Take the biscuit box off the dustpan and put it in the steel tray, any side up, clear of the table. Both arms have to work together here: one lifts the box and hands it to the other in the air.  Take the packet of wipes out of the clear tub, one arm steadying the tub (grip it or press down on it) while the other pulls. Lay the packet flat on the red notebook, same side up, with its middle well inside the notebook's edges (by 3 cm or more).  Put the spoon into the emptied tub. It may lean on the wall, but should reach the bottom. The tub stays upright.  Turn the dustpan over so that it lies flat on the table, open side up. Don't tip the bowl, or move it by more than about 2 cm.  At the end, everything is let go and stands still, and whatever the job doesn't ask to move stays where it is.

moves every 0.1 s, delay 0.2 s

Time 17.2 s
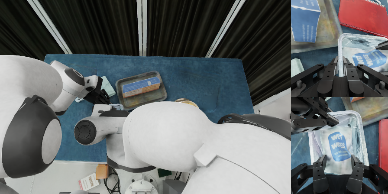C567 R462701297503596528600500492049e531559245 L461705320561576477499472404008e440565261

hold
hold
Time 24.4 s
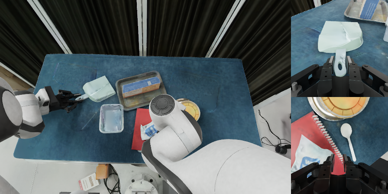C567 R533693285514599490582483446019e551546216 L417709335570557543553500415025e418570266

R528502498491481521500e511500507
R516501500496488514500e507500505
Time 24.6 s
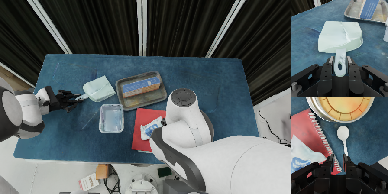C567 R539693285504599484590490458019e553546217 L417709335570557543553500415025e418570266

R505500500499496506500
R497500499
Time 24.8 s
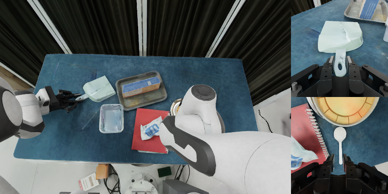C567 R543693285496598481594497465019e554546217 L417709335570557543553500415025e418570266

R496500499
hold
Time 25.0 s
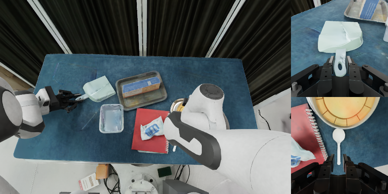C567 R543693285493598480595500468019e555546218 L417709335570557543553500415025e418570266

hold
R501506499
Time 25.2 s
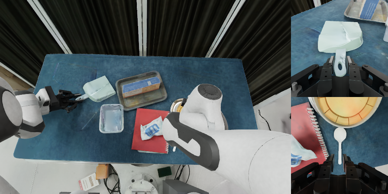C567 R543694285493598480595500467019e555546218 L417709335570557543553500415025e418570266

R501512497
R500524495500500500507
R499531495500500500507
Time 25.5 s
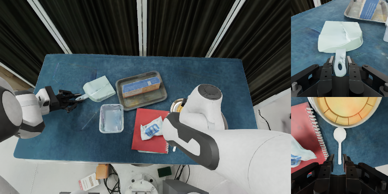C567 R543696284493598480594500467019e555546220 L417709335570557543553500415025e418570266

R498528496500499500505
R498521497
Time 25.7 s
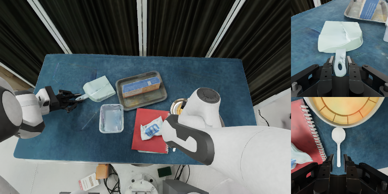C567 R543702283494598480594499467026e553548226 L417709335570557543553500415025e418570266

R498513498
R498511498
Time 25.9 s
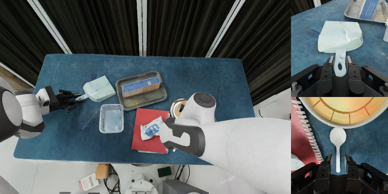C567 R543707282494598479595499468026e552549231 L417709335570557543553500415025e418570266

R499507499500500500474
R499502501501500500474
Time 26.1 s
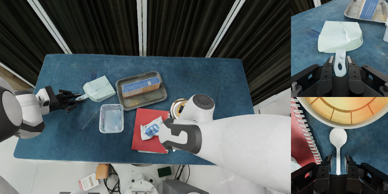C567 R543709282494598479595499468026e552550234 L417709335570557543553500415025e418570266

R499499501501500500478
R499499500500500500486
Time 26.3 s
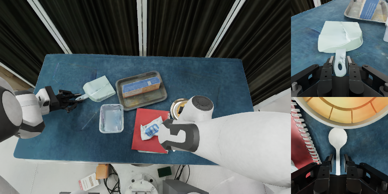C567 R543710282494598480595499468018e551550235 L417709335570557543553500415025e418570266

R499500499500500500492
R499500499500500501492
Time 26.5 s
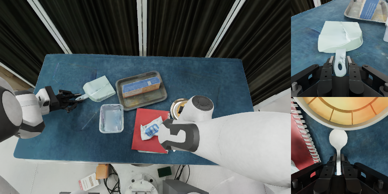C567 R543710282494598480595499468008e551550235 L417709335570557543553500415025e418570266

R499500500500500500492
hold
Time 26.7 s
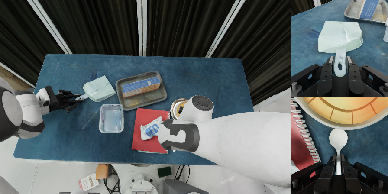C567 R543710282493598480595500467008e551550235 L417709335570557543553500415025e418570266

hold
hold
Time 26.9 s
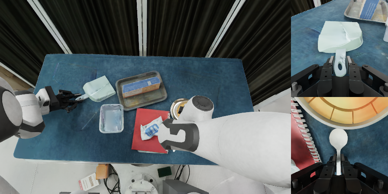C567 R542710282494598480595500468008e551550235 L417709335570557543553500415025e418570266

hold
R500492500 L500493500500499499490
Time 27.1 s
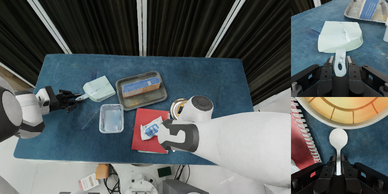C567 R542710282494598480595499468008e551550234 L417709335570557543553500415025e418570266

R500484500 L500486500500499497490
R497468500 L501474500493495490490
R494459500498500501492 L501469500485491484490
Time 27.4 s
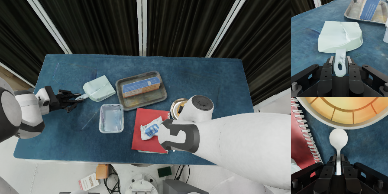C567 R542707282494598480595500468008e552549230 L417706335570556544554499416025e418569265

R479461504496500501492 L501466502476487479490
R466470507494500501492 L503467502471485476490
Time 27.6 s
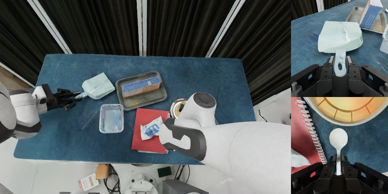C567 R541698282493598480595500468008e554547222 L418700335573552543559483421025e418566262

R446479513492500502492 L504471503469485476490
R437479515490500503492 L503474503468485476490
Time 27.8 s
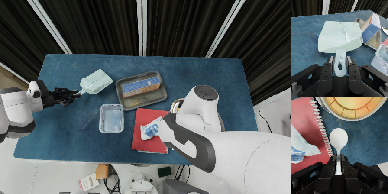C567 R534691284492597476595500468008e554546218 L419693336577548541562456435025e417564259

R432481518489500503492 L503478503467486477490
R432484518489500503492 L503480503466488477490
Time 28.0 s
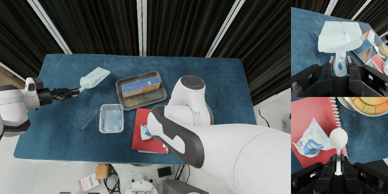C567 R525688286491595472595500468008e552546220 L419688337580545540560437451025e417563258

R431492518489500503492 L502484504465489478490
R431496518488500503492 L502486504465489478490
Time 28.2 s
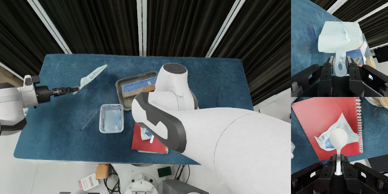C567 R506683291488592463595499468008e547549228 L421683337584540537548414483025e416563258

R430500518488500503492 L502490504464490479490
R430502519489500504492 L503491503464491480490
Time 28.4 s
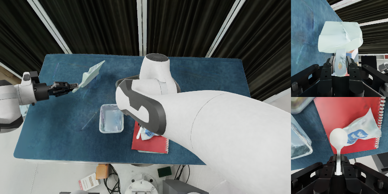C567 R492682294486588455595499468008e542553237 L421680338587536535534407512025e415564258

R438504517490500503492 L502493504463492481490
R446505515491500502492 L502494504462492481490
